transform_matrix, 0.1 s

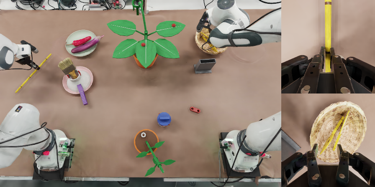R 621 -418 151, 22 -22 -95, 85 -43 30, 46. L 476 721 36, 9 -8 -99, -54 -84 2, 9. Camera -84 17 1053, 35 1 -94, 0 -100 -1
right matrix: 0.474 0.852 0.221 0.621 0.875 -0.428 -0.224 -0.418 -0.096 0.300 -0.949 0.151; gripper: 0.046
left matrix: 0.840 -0.535 0.088 0.476 -0.530 -0.845 -0.079 0.721 0.116 0.020 -0.993 0.036; gripper: 0.009

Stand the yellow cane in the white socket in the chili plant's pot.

right matrix: 0.486 0.854 0.185 0.572 0.863 -0.434 -0.259 -0.421 -0.141 0.285 -0.948 0.165; gripper: 0.053
left matrix: 0.842 -0.537 0.054 0.464 -0.535 -0.843 -0.052 0.715 0.073 0.015 -0.997 0.079; gripper: 0.000
